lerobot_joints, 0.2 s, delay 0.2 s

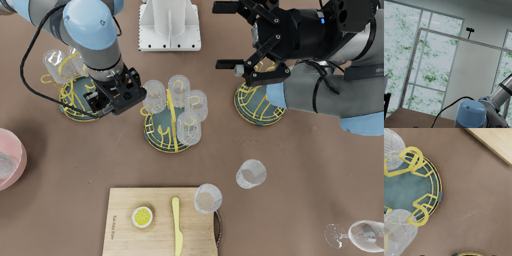R joints 42 -47 101 -112 118 21, 479 -157 203, -6 -5 -100, 57 -82 1, 79. L joints -60 -143 -68 -213 -127 -63, 565 53 542, -1 -100 0, -97 1 25, 88. Camera 834 -16 815, -40 9 -91, 7 100 7
{"right_j1.pos": 42.1, "right_j2.pos": -47.4, "right_j3.pos": 101.4, "right_j4.pos": -112.4, "right_j5.pos": 118.3, "right_j6.pos": 20.7, "right_grip.pos": 90, "left_j1.pos": -59.6, "left_j2.pos": -142.8, "left_j3.pos": -68.1, "left_j4.pos": -213.1, "left_j5.pos": -126.7, "left_j6.pos": -63.4, "left_grip.pos": 100}

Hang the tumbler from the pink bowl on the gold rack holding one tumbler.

{"right_j1.pos": 54.4, "right_j2.pos": -61.7, "right_j3.pos": 98.5, "right_j4.pos": -98.6, "right_j5.pos": 124.4, "right_j6.pos": 39.3, "right_grip.pos": 90, "left_j1.pos": -59.6, "left_j2.pos": -142.8, "left_j3.pos": -68.1, "left_j4.pos": -213.1, "left_j5.pos": -126.7, "left_j6.pos": -63.4, "left_grip.pos": 100}
